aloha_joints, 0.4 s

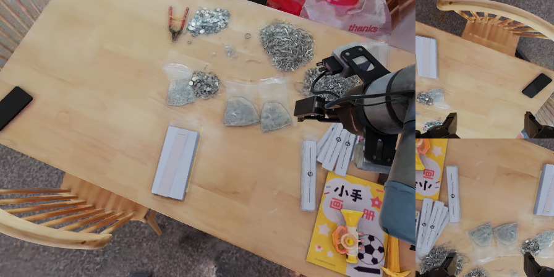R joints 73 -103 108 -107 -77 -9, 486 -255 311, 26 14 -95, 8 98 17, 87. L joints 72 -126 111 -102 -82 -16, 372 361 416, 47 -2 -88, -1 100 -2, 87. Camera 276 -65 814, 30 5 -95, 5 -100 -3
[1.256, -2.206, 1.945, -1.776, -1.439, -0.283, 1.00, 1.269, -1.792, 1.879, -1.865, -1.352, -0.164, 1.00]

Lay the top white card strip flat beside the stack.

[1.256, -2.206, 1.945, -1.776, -1.439, -0.283, 1.00, 1.624, -1.500, 1.857, -2.035, -1.452, 0.241, 1.00]
